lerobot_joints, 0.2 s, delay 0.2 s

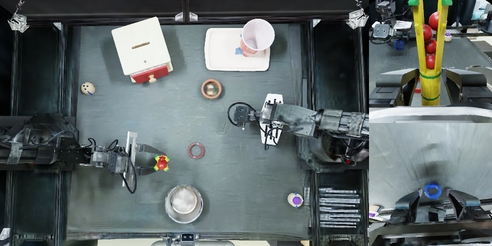R joints -18 -4 50 -2 55 -7, 65 -283 22, -3 -20 -98, 99 -15 1, 61. L joints -10 0 64 -6 -56 3, -52 68 133, -10 -98 -17, -100 10 0, 29. Camera 3 -6 849, 8 1 -100, 0 -100 -1
{"right_j1.pos": -17.7, "right_j2.pos": -3.5, "right_j3.pos": 50.0, "right_j4.pos": -1.9, "right_j5.pos": 54.8, "right_j6.pos": -6.7, "right_grip.pos": 98, "left_j1.pos": -10.4, "left_j2.pos": 0.4, "left_j3.pos": 63.6, "left_j4.pos": -6.2, "left_j5.pos": -55.8, "left_j6.pos": 3.0, "left_grip.pos": 46}

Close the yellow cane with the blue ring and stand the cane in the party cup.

{"right_j1.pos": -17.0, "right_j2.pos": -3.2, "right_j3.pos": 50.7, "right_j4.pos": -2.1, "right_j5.pos": 53.7, "right_j6.pos": -6.4, "right_grip.pos": 100, "left_j1.pos": -10.4, "left_j2.pos": 0.4, "left_j3.pos": 63.6, "left_j4.pos": -6.2, "left_j5.pos": -55.8, "left_j6.pos": 3.0, "left_grip.pos": 0}
